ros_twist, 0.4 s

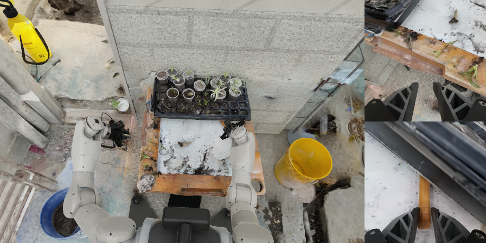R 642 -233 16, 63 18 -76, 58 -76 29, 17. L 504 309 136, 25 -50 -83, -89 -45 0, 22. Camera -12 15 1296, 47 1 -88, 5 -100 2

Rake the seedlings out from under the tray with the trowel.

right_twist: {linear: {x: -0.018, y: 0.044, z: 0.002}, angular: {x: -0.01, y: 0.03, z: 0.71}}
right_gripper: {position: 0.000}
left_twist: {linear: {x: 0.000, y: 0.000, z: 0.000}, angular: {x: 0.00, y: 0.00, z: 0.00}}
left_gripper: {position: 0.022}
